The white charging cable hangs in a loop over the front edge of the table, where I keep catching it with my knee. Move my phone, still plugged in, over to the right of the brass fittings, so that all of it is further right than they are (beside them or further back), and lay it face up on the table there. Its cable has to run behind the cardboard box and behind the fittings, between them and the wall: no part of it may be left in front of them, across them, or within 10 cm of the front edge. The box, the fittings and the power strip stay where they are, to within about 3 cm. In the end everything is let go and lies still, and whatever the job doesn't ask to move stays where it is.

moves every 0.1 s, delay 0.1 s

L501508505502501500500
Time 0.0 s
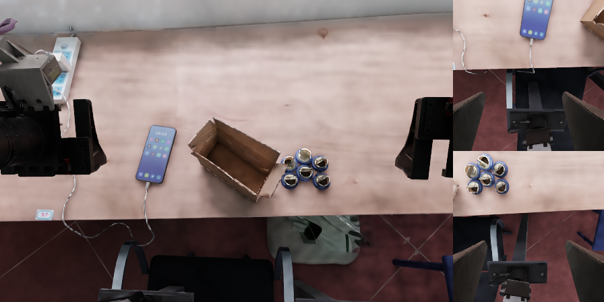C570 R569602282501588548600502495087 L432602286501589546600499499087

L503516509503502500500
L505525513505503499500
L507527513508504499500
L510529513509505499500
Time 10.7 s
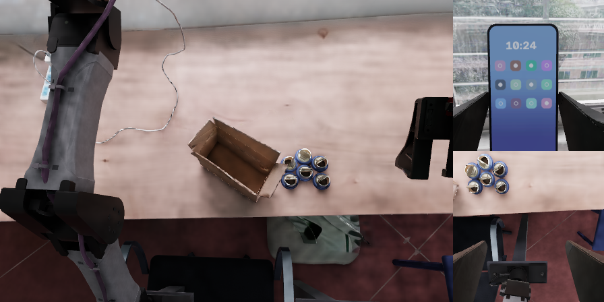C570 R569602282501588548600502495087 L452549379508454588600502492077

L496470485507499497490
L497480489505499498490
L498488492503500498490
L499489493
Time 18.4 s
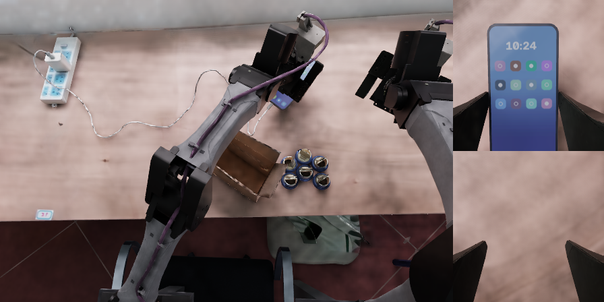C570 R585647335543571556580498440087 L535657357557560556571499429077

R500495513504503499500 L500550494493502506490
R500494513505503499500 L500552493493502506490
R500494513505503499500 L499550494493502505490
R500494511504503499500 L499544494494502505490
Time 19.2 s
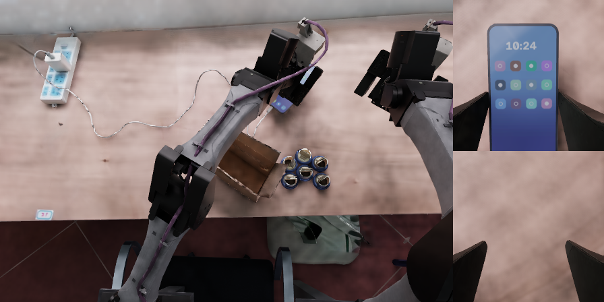C570 R586649336545570555579498438087 L535661357556562555570499429077

R499492510504502499500 L498541494495502505490
R499492510504502499500 L498540494495502505490
R499492510504501499500 L497541493494502505490
R499494507503501499500 L497541493494502505490
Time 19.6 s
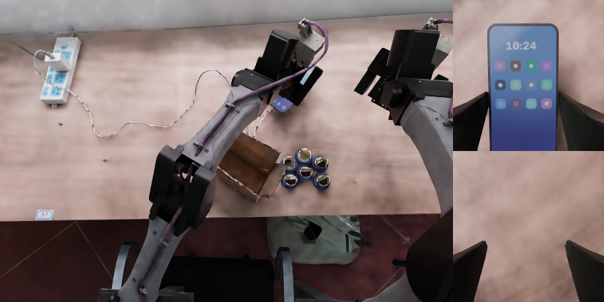C570 R586647338546569556578499438087 L536662357557561555570500429077

R499497504 L497538493494501505490
R500499502 L498529494495501503490
L498516495497501502490
L499504497
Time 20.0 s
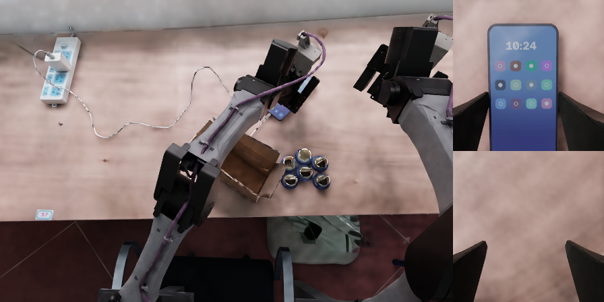C570 R586647339546568557578500437087 L535672356555566551569499428077

hold
hold
hold
hold
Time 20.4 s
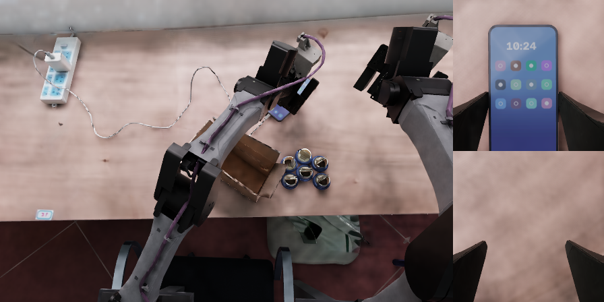C570 R586647339547568557578500437087 L535672355554566551569499428077

L500499499500500500514
L500499499500500500509
L500499499500500500508
hold
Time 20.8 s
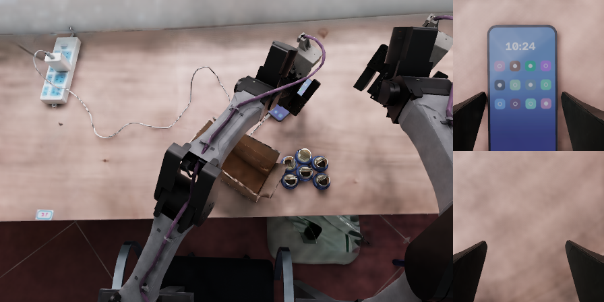C570 R586647339547568557578500437087 L535672355555566551569499428085

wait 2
L498488499
L496478499
L494463497
L494449498
L497445503505499496500
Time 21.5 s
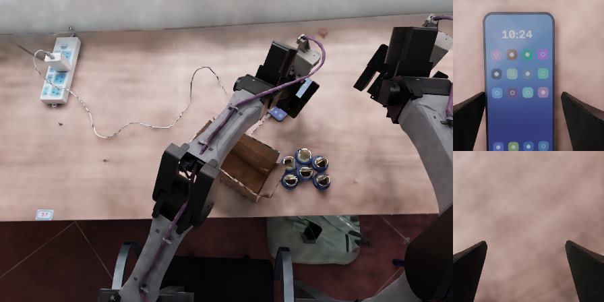C570 R586647339547568557578500437087 L532672351552572546569497427085

R496500501 L492434507509497494500
R492501502 L485431507510495493500
R488502503500501500500 L478434504509493493500
R490502502 L479451505506493495500
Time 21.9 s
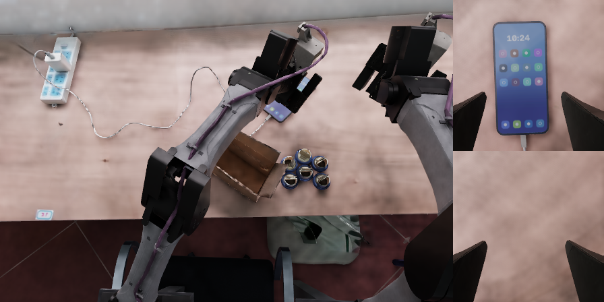C570 R584647340546567558578500438087 L531655350555566552569499428085

R488503502 L472460505505491496500
R485503502499503500500 L467465504504490496500
R481504502498504500500 L465464503504489496500
R476506503498504500500 L462457504506488496500
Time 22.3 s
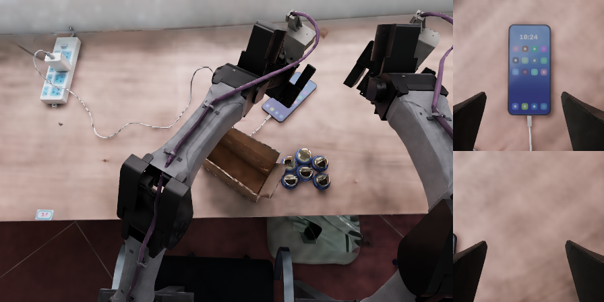C570 R579647342546567558578500437087 L525648349554563555572499431085

R475506504499505500500 L460453504506487496500
R479505503500505500500 L463459504505488497500
R478505503500505500500 L462462504505488497500
R477505503499506500500 L459466503505487497500
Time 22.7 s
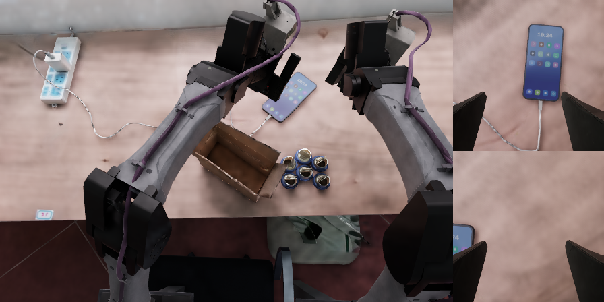C570 R569648345547568557577500436087 L514636348551559563578499437085

R480504503499505499500 L463471503504488498500
R477505504500505499500 L461468503505488498500
R476505504500506499500 L459466502505488498500
R481504503500505499500 L464471502504489498500
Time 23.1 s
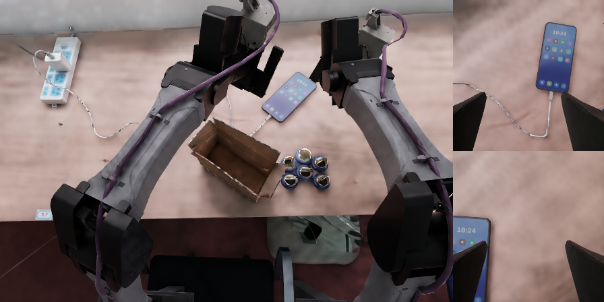C570 R560649347549568555575499434087 L504630347546557568583499444085

R478505504500505500500 L461469502504488498500
R477505504500506499500 L458471500503488498500
R481504504500506499500 L463477500503489498500
R478507504500505499500 L460475500503489498500
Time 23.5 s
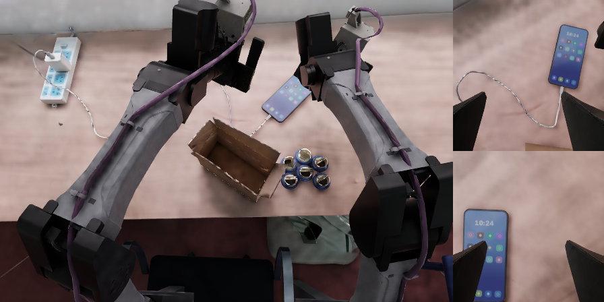C570 R551650350550568554574499432087 L494623347541554573587500451085

R477507505500506499500 L459475498503488498500
R483506504501505499500 L464478499503490499500
R481511505501505499500 L461476498503489499500
R482514504500505499500 L461477498502489499500
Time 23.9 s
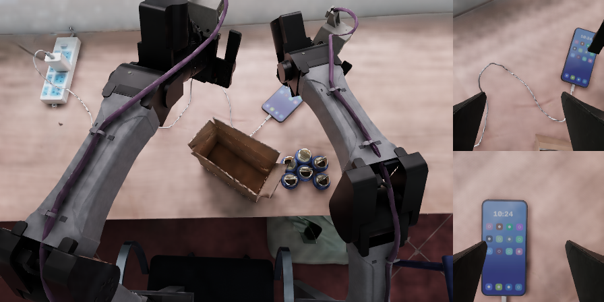C570 R543652352551568553572500430087 L485617346537552577590500457085

R485514504500505499500 L464480498502490499500
R488517502499504499500 L466480499502490499500
R493516501500504499500 L470483498502491499500
R496515501500503499500 L472485498502491499500
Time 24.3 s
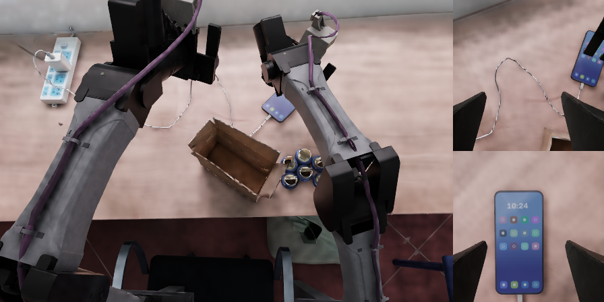C570 R537657355552568552570500429087 L476613345532551580593499463085

R498513500499503498500 L476486499502492499500
R499511500 L478487499501493499500
R500510499 L480489500501494499500
R501510498 L481488500501494499500
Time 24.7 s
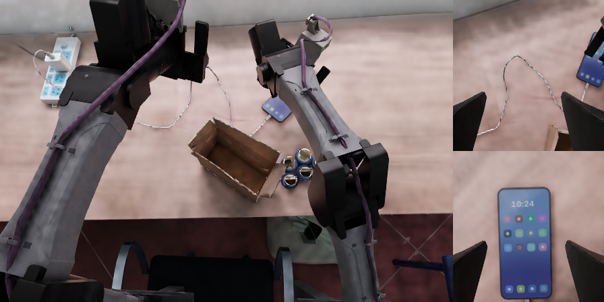C570 R536660356553568551569500428087 L472612344529551581594499466085

R501510498 L482486500502494499500
R501509498 L484486500502494499500
R501509499 L484485500503494499500
R501510499 L484486500502494499500
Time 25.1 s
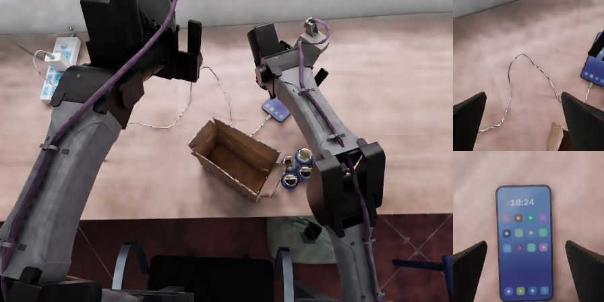C570 R536662356553568551569500428087 L469611344528551581595499468085

R502510498 L485487500502495499500
R502508497 L487489501502495499500
R503507496 L490489501502496499500
R503507496 L491489501502496499500
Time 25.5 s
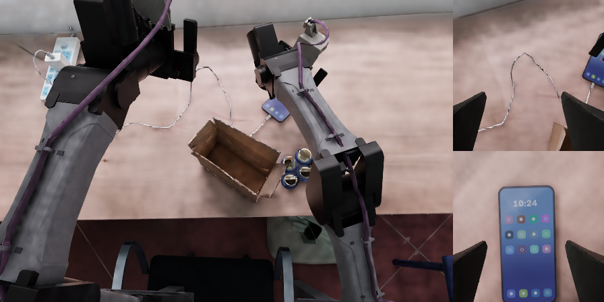C570 R536662357553568551569501428087 L468610344527551582595499469085

R503507496 L491489501502496499500
R503507496 L490489501502496500500
R502507496 L492489501502496500500
R502507496 L494490501502497500500
R501506496 L497491502
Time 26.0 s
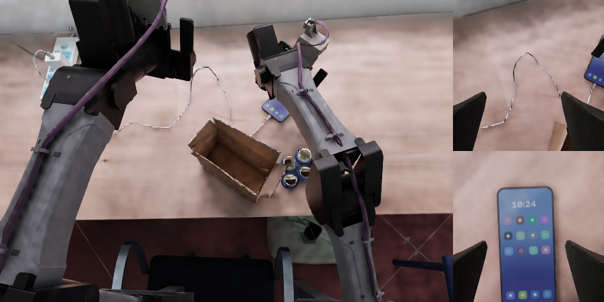C570 R536663356554567551568500427087 L466610344525551582596499471085

R501505496 L498492502
R501505497 L499493501
R501503498 L500496501
R500502499 L500498500
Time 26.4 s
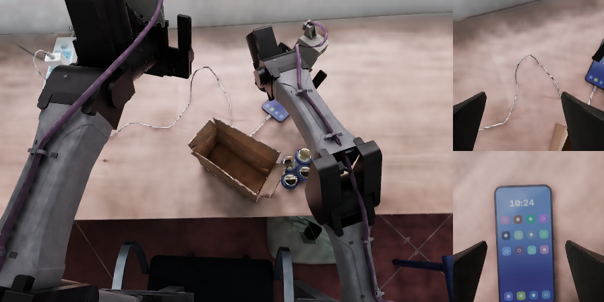C570 R536664356555567550568499427087 L466608344524550583596499472085

L501499500
hold
R498502498500498500500
R496504496500496500500
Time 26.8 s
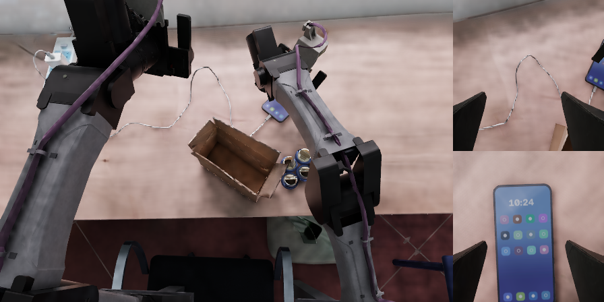C570 R536665356555567549568498427087 L466608344524550583596499473085

R495507497500496500500
R496499500502496501500
R497495501502497502500
R498492502502497502500
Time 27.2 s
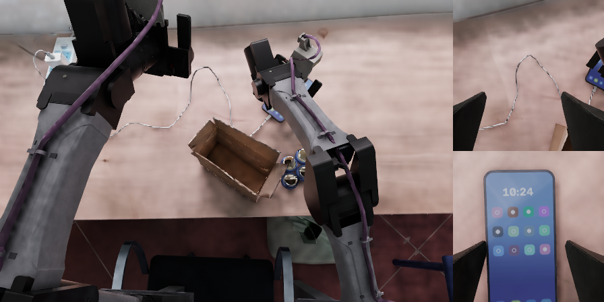C570 R536672354555567550569497428087 L466608344524550583596499473085

R499494501501497502500
R499495501501497502500
R499498501500497501500
R499501501499497501500
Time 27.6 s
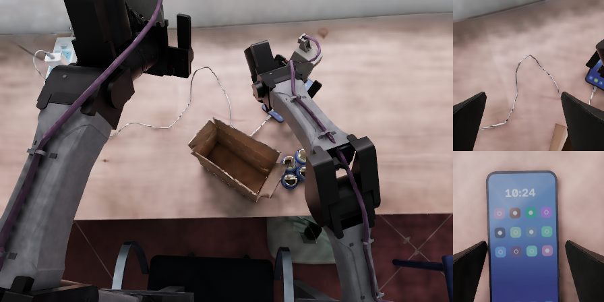C570 R535672355555566551569499428087 L466608344524550583596499473085

R499501501499497501500
R499502501499497501500
R499503501498497501500
R499503500498497501500
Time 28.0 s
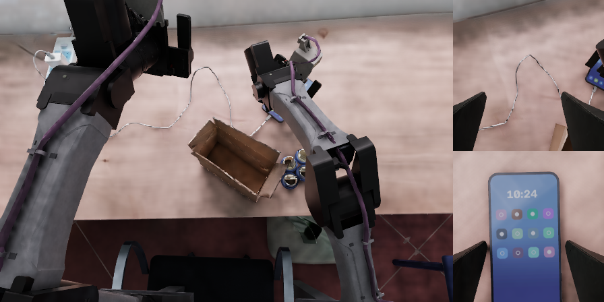C570 R535672355554566552569500428087 L466608344524550583596499473085

R499503500498497501500
R499503500498497501500
R499503500498497501500
R499503500498497501500
R499503500498498501500
R499503499
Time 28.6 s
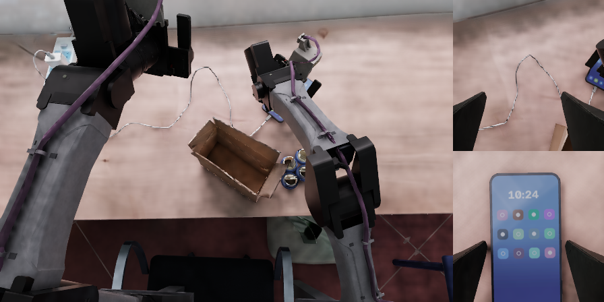C570 R535672356554566552570499428087 L466608344524550583596499473085

R499503499
R499503499
R499502499498499501460
R499502499499499501460
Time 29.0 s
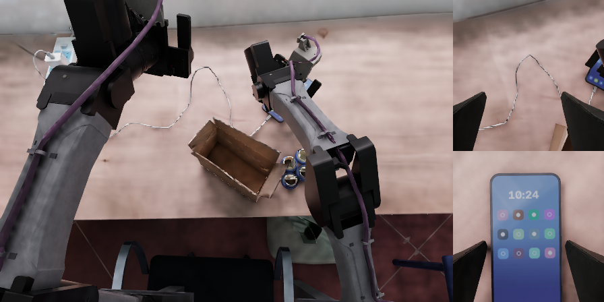C570 R535672356553566553570500429076 L466608344524550583596499473085

R500502499499499501460
R500502498499500500460
R499502498499500500460
R500502498
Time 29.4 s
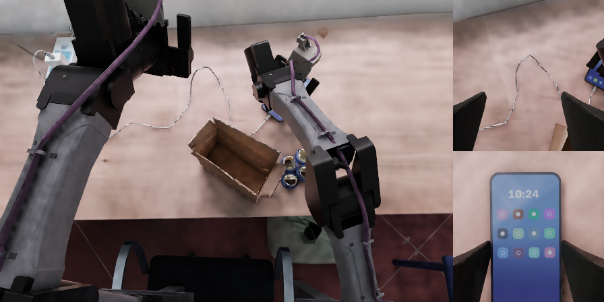C570 R535672356553566553571500429076 L466608344524550583596499473085

R501502498
R500502498
R500502498
R500502498
R501502499
R501502498
R500502498
R500490499500500499490
R501479499501500498490
R507460504504500496490
R513442508507499495490
R524430517510500493490
R519433518512500494490
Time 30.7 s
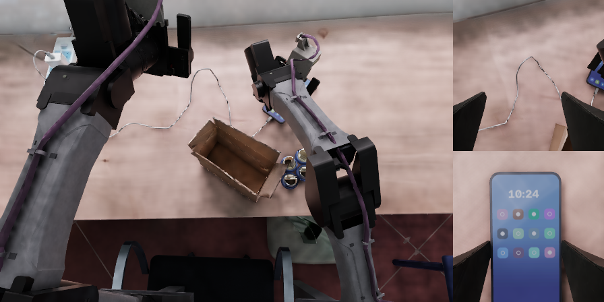C570 R536672354554567551573493432076 L466608344524550583596499473085

R529421525517502494490
R524424524518503496490
R517425521518504497490
R511430517517504498490
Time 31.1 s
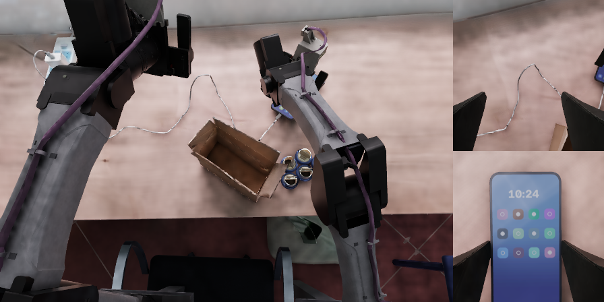C570 R542668356555566551574490434076 L466608344524550583596499473085

R519425523519504496490
R518426523519504497490
R517427521519505497490
R514429517518506498490
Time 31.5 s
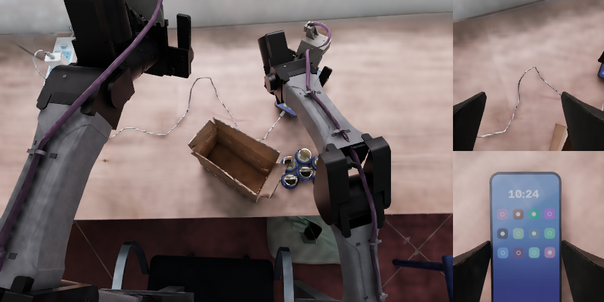C570 R544667357555565552575489435076 L466608344524550583596499473085

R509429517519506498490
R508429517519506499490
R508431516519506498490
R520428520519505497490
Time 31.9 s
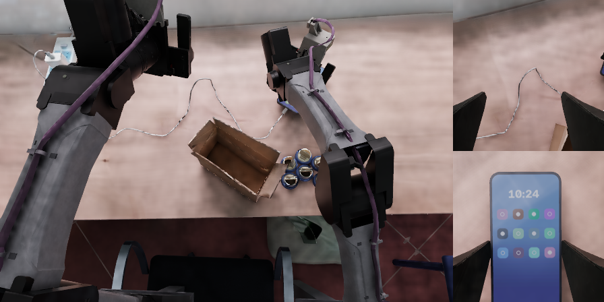C570 R545662360556562555574492434076 L466608344524550583596499473085

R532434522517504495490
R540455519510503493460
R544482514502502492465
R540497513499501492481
